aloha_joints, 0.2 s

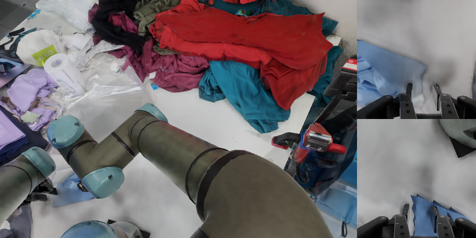R joints 151 -55 91 -126 -82 -1, 167 385 20, -13 6 -99, -88 45 15, 35. L joints 147 -97 147 -139 -99 12, 80 564 21, 10 -10 -99, -71 69 -14, 34. Camera 76 0 756, 43 26 -86, 29 -95 -15
[2.563, -1.693, 2.570, -2.426, -1.725, 0.206, 0.39, 2.630, -0.967, 1.595, -2.198, -1.431, -0.021, 0.40]

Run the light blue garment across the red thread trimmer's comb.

[2.565, -1.685, 2.575, -2.440, -1.725, 0.207, 0.39, 2.630, -0.962, 1.595, -2.202, -1.431, -0.031, 0.39]
